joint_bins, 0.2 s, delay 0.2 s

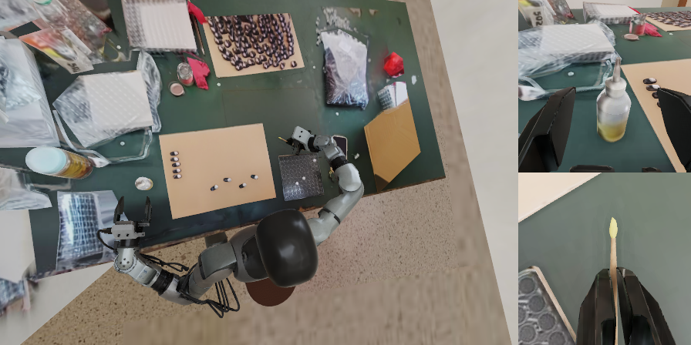R joints -84 -73 103 29 67 -1 48, 331 -232 32, 30 46 -83, 85 -53 1, 4. L joints 22 30 57 -15 -43 17 -55, 191 341 120, 97 -20 -14, -20 -98 2, 61. Camera 176 168 847, 5 -29 -95, -17 -95 28

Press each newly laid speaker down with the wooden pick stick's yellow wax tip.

133 132 127 133 130 125 126 0 128 128 128 128 128 128 128 192
